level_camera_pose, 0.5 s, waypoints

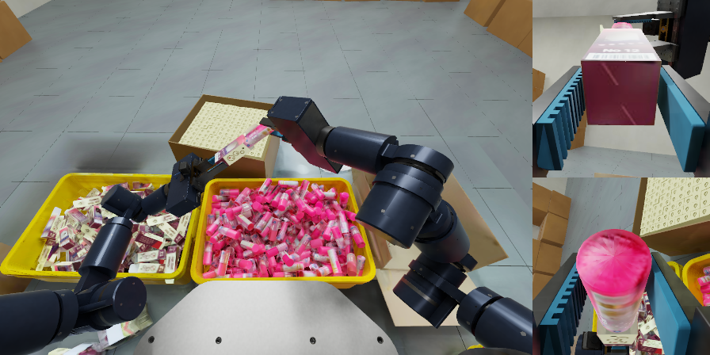R 9 331 399, -59 39 71, 59 81 4, 28. L -110 420 379, 82 -55 16, 14 -8 -99, 34. Base. Camera 989, 0 79 61, 100 0 0
R502583350441539571559581504028 L473605345582445516514492401034 B500500500

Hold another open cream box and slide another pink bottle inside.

R499585349441539571559581504022 L473605345582445516514492401028
